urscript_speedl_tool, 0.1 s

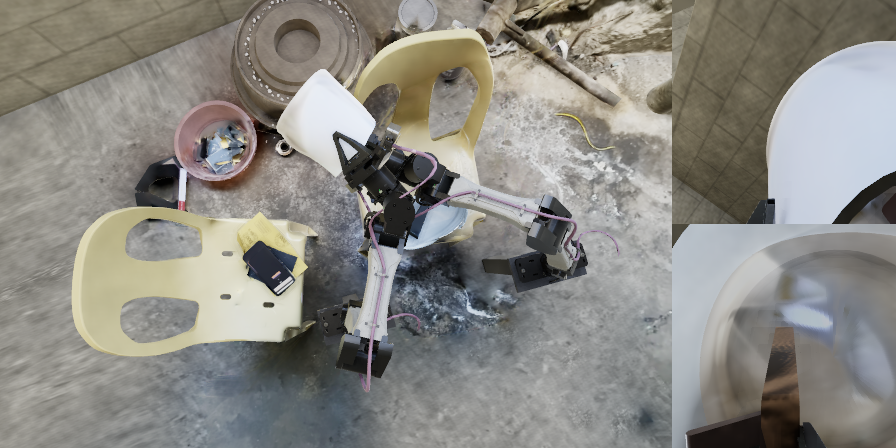R 12 938 257, -91 -19 37, 21 -98 0, 11. L 7 830 234, -68 -22 70, 29 80 53, 7. Camera 1388, 0 100 8, 100 0 0

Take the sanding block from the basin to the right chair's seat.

speedl(in_tool([0.026, 0.006, -0.157, -0.38, -0.02, -0.08]), a=5) # right
rq_move(255) # right
speedl(in_tool([0.005, 0.006, -0.006, -0.03, 0.01, 0.02]), a=5) # left
rq_move(255) # left
